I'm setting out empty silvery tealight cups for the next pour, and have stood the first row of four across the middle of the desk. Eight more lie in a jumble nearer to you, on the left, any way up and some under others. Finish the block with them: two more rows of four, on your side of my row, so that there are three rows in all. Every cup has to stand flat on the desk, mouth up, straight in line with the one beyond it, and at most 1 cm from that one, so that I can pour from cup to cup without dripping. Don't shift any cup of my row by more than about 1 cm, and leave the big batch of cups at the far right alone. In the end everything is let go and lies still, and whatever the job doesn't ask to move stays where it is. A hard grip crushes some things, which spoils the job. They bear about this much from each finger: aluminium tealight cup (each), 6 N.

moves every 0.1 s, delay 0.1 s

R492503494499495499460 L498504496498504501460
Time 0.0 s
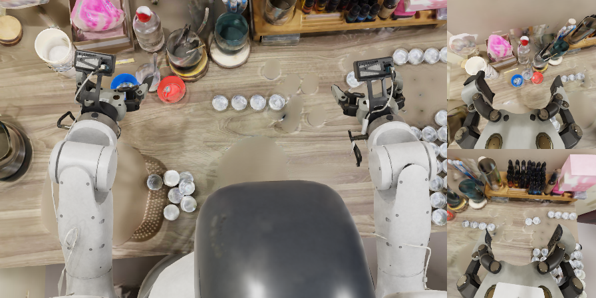C581 R576784332489561579599499515122e589776210 L453774334511555583599500487121e443772210

R484506489499491499460 L496508493497507502460
R476510483498487498460 L491513489496509504460
R472511480498485498460 L490517486494510504460
R478509483498489499466 L490514489495508503465
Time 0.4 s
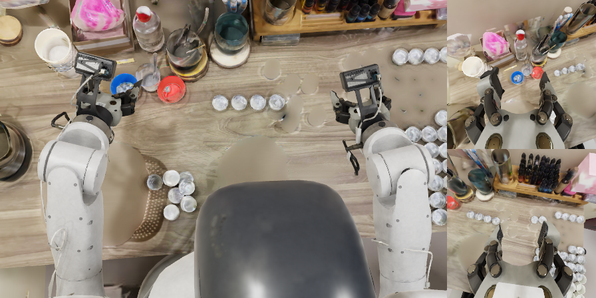C581 R567787327477563574595497532063e591775207 L452778330520560577596503473063e438771209

R478509483498489499481 L491513490496508503480
R473510481498487498494 L491515488495509504493
R475510482499488498500 L490515488495508504500
R474510481499488498500 L491514488496508504500
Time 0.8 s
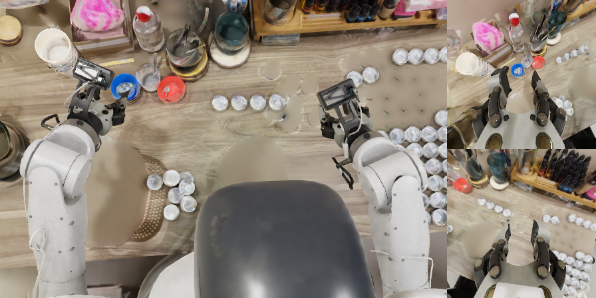C581 R557791320467565569588496547044e594774203 L449783325526565571592505461043e432769207

R472511479498487498500 L491516487495509504500
R474510481498488499500 L491515488495508503500
R474510482498488499500 L490515488495508503500
R472511480498486498500 L490516486495510504500
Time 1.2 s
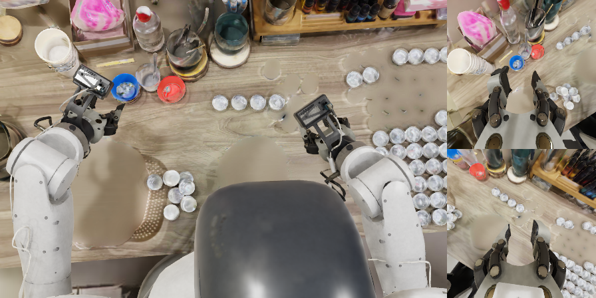C581 R547795312457567560579495561044e596773201 L447788320533571563586506449043e426766206

R474511481498487498500 L490515487495509504500e479489497
R475511481498488499500 L490515488495508503500e478488498
R473511480498487499500 L492516487495510503500
R475511482498488498500 L492515488496509503500
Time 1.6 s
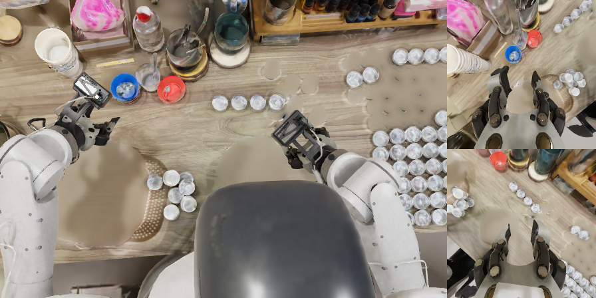C581 R536799304448570549566496575044e598772202 L443794315537576553577506437043e418762205

R474511482498488498500 L492514488496509503500
R472511480498487498500 L492515486495510504500e475482500
R475510481498488498500 L492515487495508504500e473480501
R476510482498488498500 L491516486495509504500
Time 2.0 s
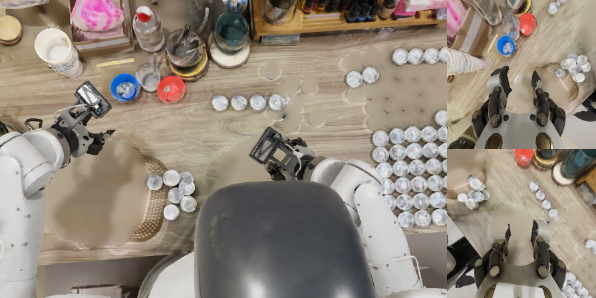C581 R525803296442572538552496585044e598773204 L440800310540581543568506427043e411757205

R473511481498486498500 L492516486495510503500
R474510482498487499500 L492514488495509503500
R476509483498489499500 L493512490496508503500e476477506
R478509485499490499500 L493511491497507503500e474474507
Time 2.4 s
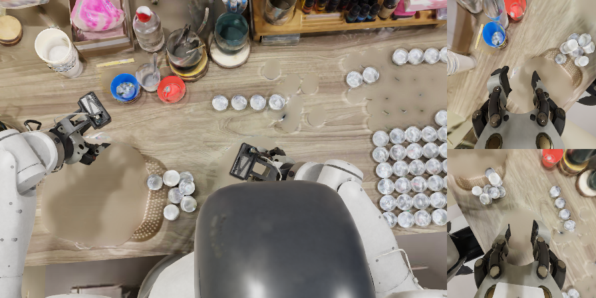C581 R515808288438575525536498593044e597774207 L438805305542584533557503418043e404752206

R481507487499491499500 L492512489496507504500
R485506489499493499500 L495510490496506502500
R489504492499495500500 L496506495498504501500e486483507
R491504494499495499500 L497504497499503501500e484479508
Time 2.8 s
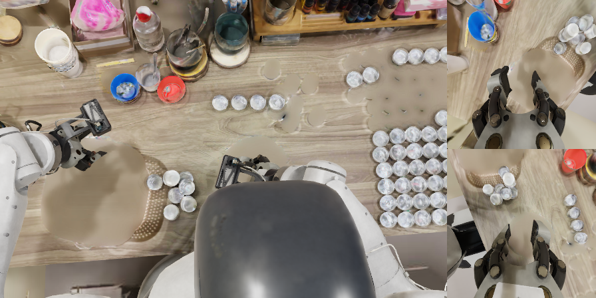C581 R509810284437575518526499597044e595774210 L436809301542587526550501414043e398745208

R492503495499495499500 L495505496498504502500
R492502495500496500500 L497504497498503502500
R494502496500497500500e506499509 L498502499499502501500e490485508
R494502496499497500500e507499511 L498502498499503501500e488481509
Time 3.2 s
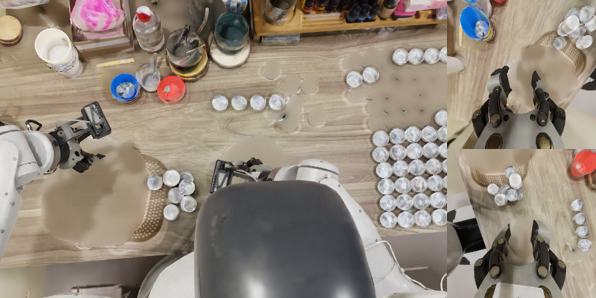C581 R506811282436576514520499598044e595775212 L436810300542588522547500412043e394740210

R495503497500496499500 L496504497498503502500
R495503496500496499500 L497504498499502501500
R497502497 L498502499e493488506
Le493487505
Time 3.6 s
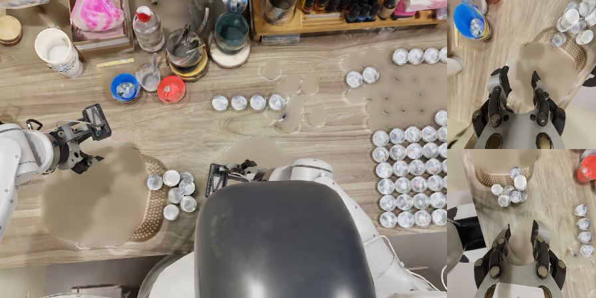C581 R505812280436576511516499599044e596775215 L435811299542589520544500410043e392736213

Re504499504
Re504499504
hold
hold
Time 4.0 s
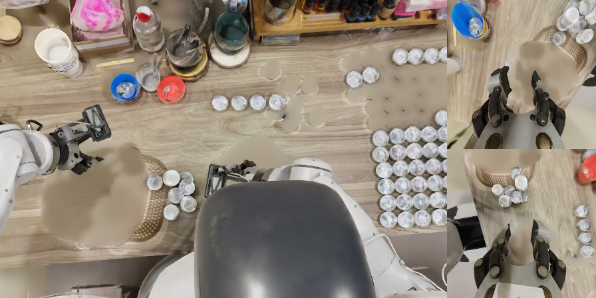C581 R504812280436577510516499599044e596775216 L434811299541589520544500410043e390733213

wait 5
R497500500498504498500
R495500500496507495500
R489498499495510493500
R485497499495512492500
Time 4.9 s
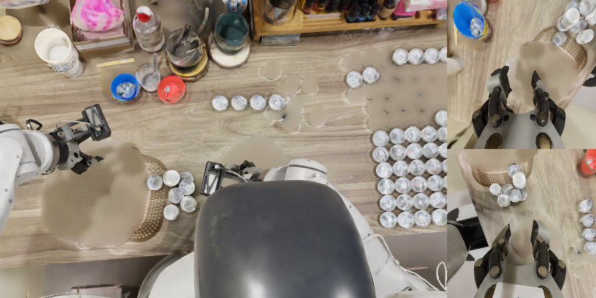C581 R504813280444582513526503596044e591776217 L434811299541589520544500410043e390733213

R481496498494512492500e473505512
R482497498493513492500e474503516
R483497499494512491500
R482498498494512491500
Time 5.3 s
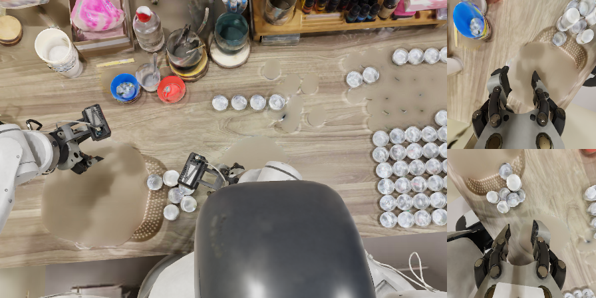C581 R498813280459590514545507589044e584775226 L434811299541589520544500410043e390733213

R481498498494513492500
R492502506496511488500e517464601
R493502508497510487500e498458588
R491500511498511487500
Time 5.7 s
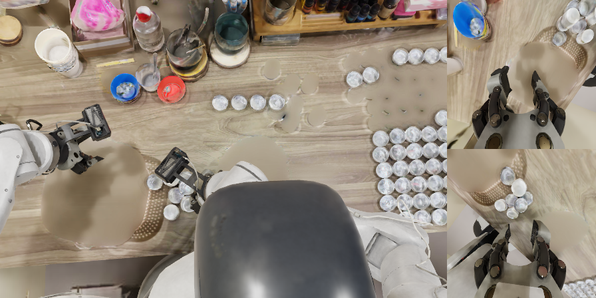C581 R491813277473596510564510576044e582767251 L434811299541589520544500410043e390733213

R487500506497511489500
R487500503496510491500
R491500503498506494500e480477524
R493501503498505495500
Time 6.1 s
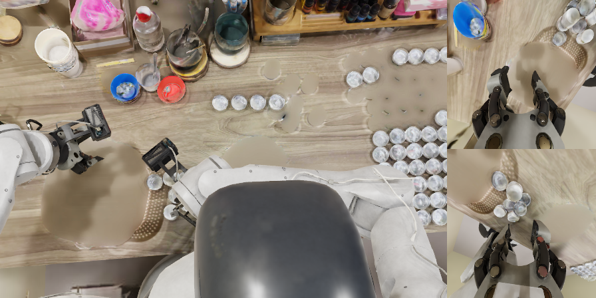C581 R487814278486599506575506565044e574756268 L434811299541589520544500410043e390733213

R494503502498506495500
R494504499497507495500
R494503498497506495500e484487509
R496504500497506495500
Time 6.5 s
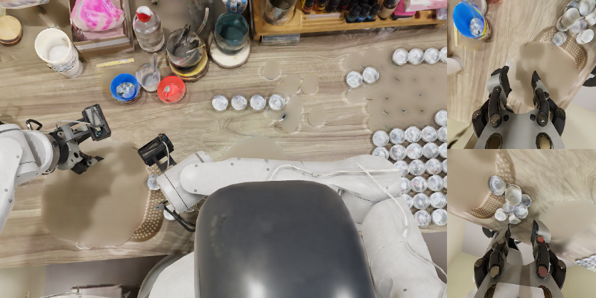C581 R486816278493600503581503558044e568752271 L434811299541589520544500410043e390733213

R498505502497507495500
R499504500497503497500
hold
R498499499
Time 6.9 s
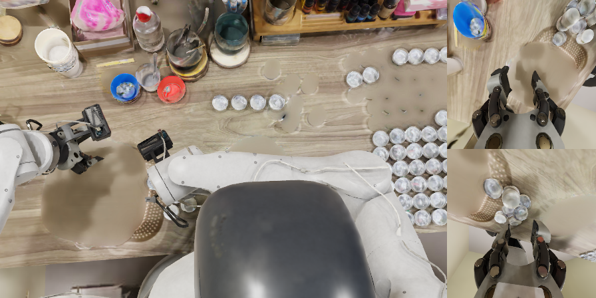C581 R485818278499600500585501553044e564750272 L434811299541589520544500410043e390733213

hold
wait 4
R501508499500497500500
R502516499500495499500
R502520498500495499500
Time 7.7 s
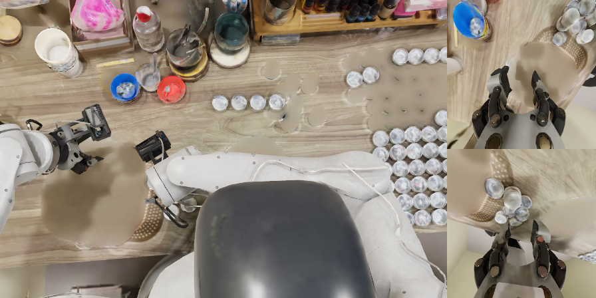C581 R485820278499600500583501556044e563750272 L434811299541589520544500410043e390732214

R501518499500495499500e497498501 Le494488506
R500514498499497499500e497495504 Le493485507
R501510503
R500506502
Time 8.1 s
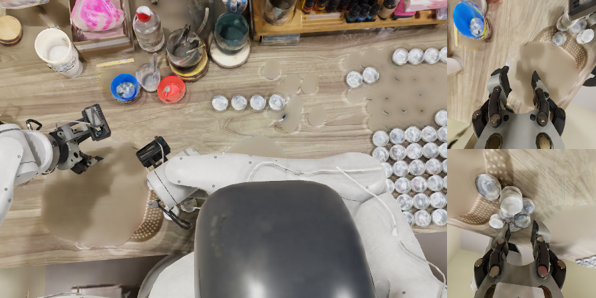C581 R485826278500600499580500560044e562750271 L434811299541589520544500410043e389730215

R500504500
R499502499501499501495 Le496490505
R500501500501500501495e501496503 Le496491505
R500501500500500500493e500496504
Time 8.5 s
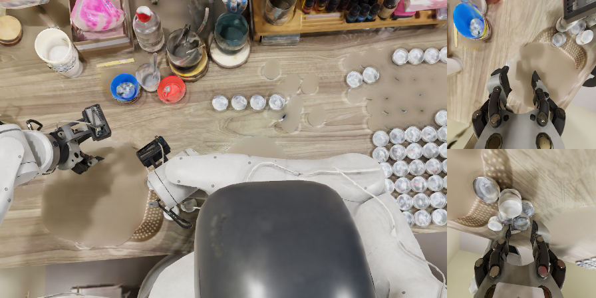C581 R485827277500600499580501560040e562750271 L434811299541589520544500410043e388729215

R501500502501500499495
hold
hold
hold
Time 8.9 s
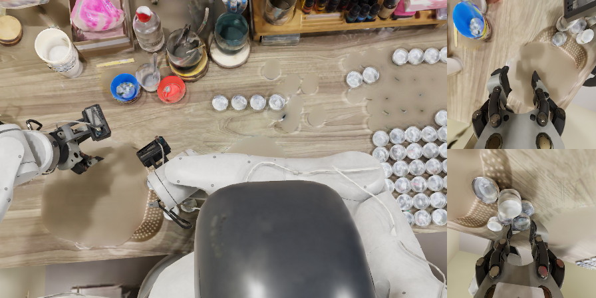C581 R485827278500600500580500560037e562749272 L434811299541589520544500410043e388728216

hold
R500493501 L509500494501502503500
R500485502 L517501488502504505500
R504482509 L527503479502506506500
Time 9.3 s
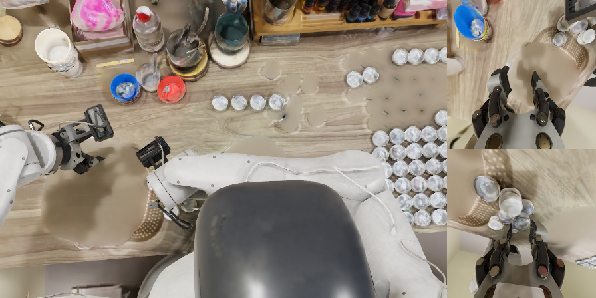C581 R485825278500600500580500560037e563748273 L437811298538590521542503409043e388727215

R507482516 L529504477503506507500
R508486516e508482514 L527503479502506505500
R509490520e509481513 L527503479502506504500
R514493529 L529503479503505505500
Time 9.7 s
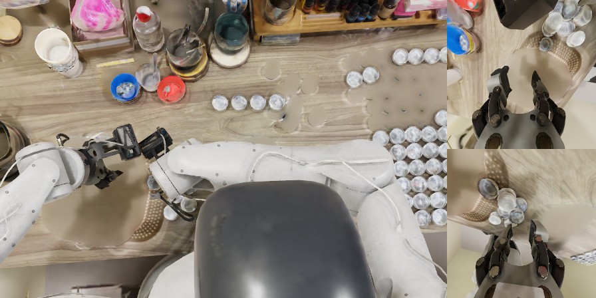C581 R488819283500600499580500560036e565743277 L447812291531592523534511407043e388729213

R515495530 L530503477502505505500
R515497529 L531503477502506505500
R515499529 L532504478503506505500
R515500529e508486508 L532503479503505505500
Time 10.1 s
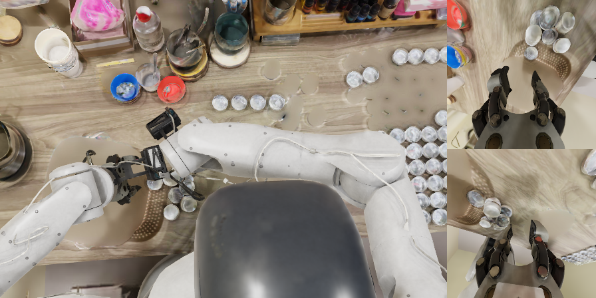C581 R493818294500600500580500561036e568739280 L459814282525594524526518405043e391734212

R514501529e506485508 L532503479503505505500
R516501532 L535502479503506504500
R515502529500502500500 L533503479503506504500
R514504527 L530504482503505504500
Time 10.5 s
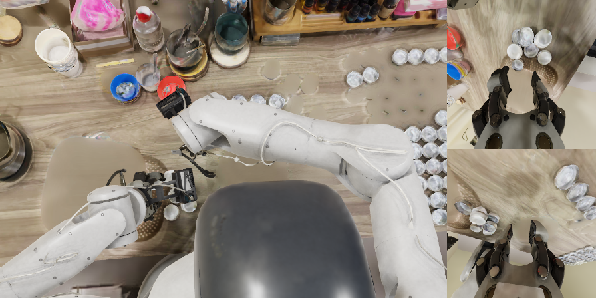C581 R498818305500600500580500560036e570736282 L470815275518594528517525405043e397743211

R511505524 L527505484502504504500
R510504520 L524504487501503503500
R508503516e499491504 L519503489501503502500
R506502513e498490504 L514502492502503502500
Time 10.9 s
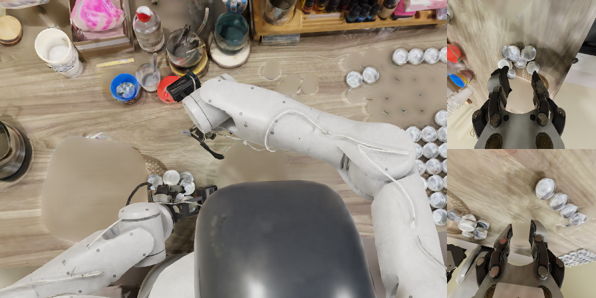C581 R502820313499600499581501559036e570735282 L479817270514594529512528405043e403751210

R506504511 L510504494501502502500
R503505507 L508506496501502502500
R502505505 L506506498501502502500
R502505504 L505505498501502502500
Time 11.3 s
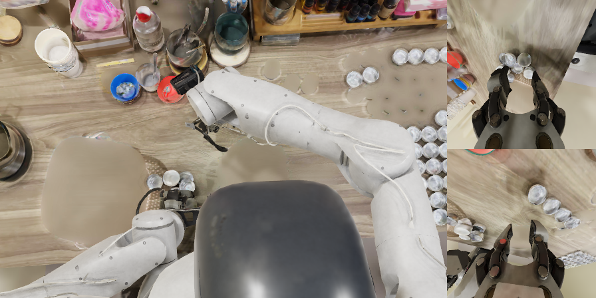C581 R503821316500600500581500559036e570733283 L482819268513594531509530405043e406754210

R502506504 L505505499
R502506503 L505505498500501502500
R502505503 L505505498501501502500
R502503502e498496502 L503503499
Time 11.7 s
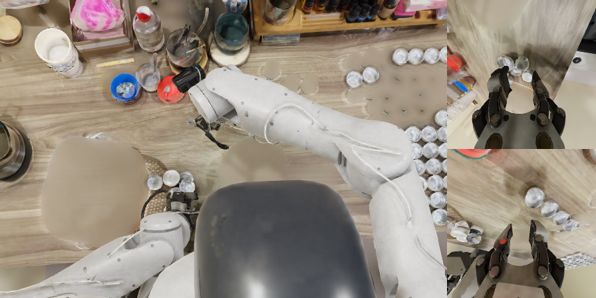C581 R504823318500600500581500559036e569734283 L484821268510594532506532405043e409756210

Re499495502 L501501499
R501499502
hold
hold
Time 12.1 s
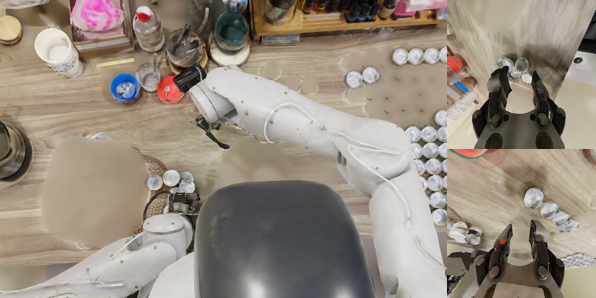C581 R504824318500600500581500559036e570733283 L484821267511594532506532405043e408755210

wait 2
R498498494502499501508 L492498505498499498500
R495496486504499503508 L483497511497497496500
R493495478505498505505 L473494519498495495500
R492495475506497505500 L470493520497494494500
R494496478504497504500 L474495517498495495500
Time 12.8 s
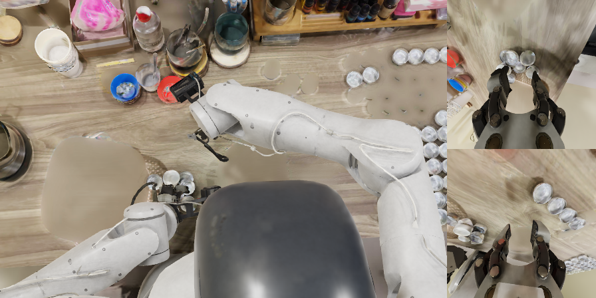C581 R502822312495600506580500560043e574733283 L478820272516595528512526404043e403751211

R493496477504497504500 L473496517498495496500
R493495476505498504500 L470496517496495495500
R492495473504498504500 L469495519497495495500
R492495474504498504500 L469495519498495496500
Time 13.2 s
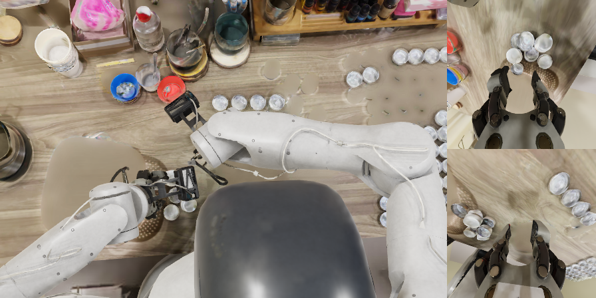C581 R498819302488598514578500563043e580735282 L466817280523594525522520405043e395741212

R491496473505497504500 L468495518497495495500
R492496474504497504500e507514492 L470495518497495495500
R492496473504497504500e507516491 L469495519497495496500
R490496472504498505500 L469495519496495495500
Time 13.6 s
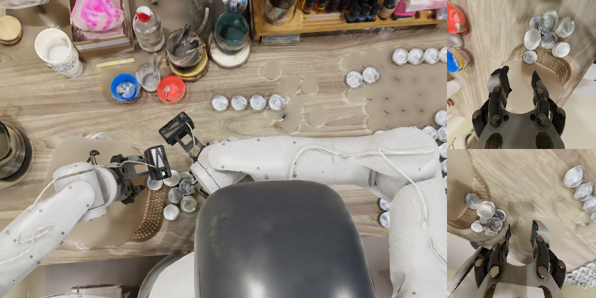C581 R495817293482596521576500565043e582739280 L455815286530593522530513406043e390733213

R490497473504498505500 L469495519497495495500
R491499475504498504500 L471495519498495496500
R492499478503498503500 L474495516498496496500
R492500477501499503500 L478495515498496496500
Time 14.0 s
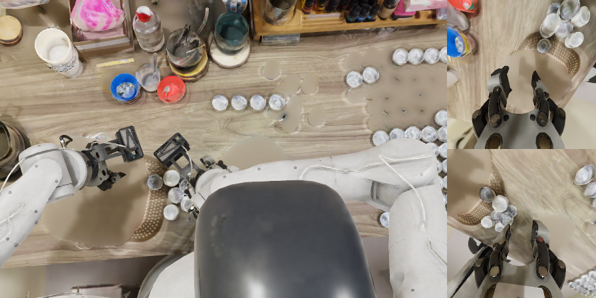C581 R491816284476593528574499568043e583746276 L444813293536591520537506407043e388728214

R494500482501499503500 L482496512499497497500
R496501485 L488497509499498498500
R497503492501500502500e501514487 L490498507499498498500
R496504495e502515486 L491498507
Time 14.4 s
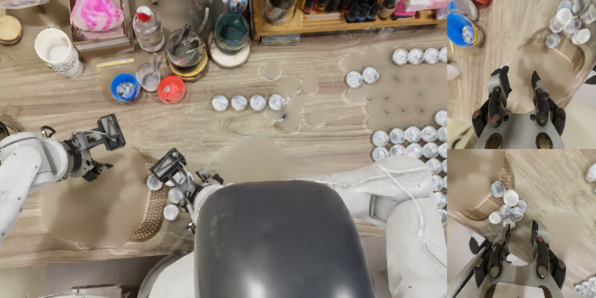C581 R488816280473591530573499568043e584753270 L439812296538590520540503409043e388727215

R497505493500499501500 L492498506499498498500
R498504496501499501500 L494498505
R498503498 L494498505499499499500
R498504497501500501500e502514485 L495498504499499498500e498493505
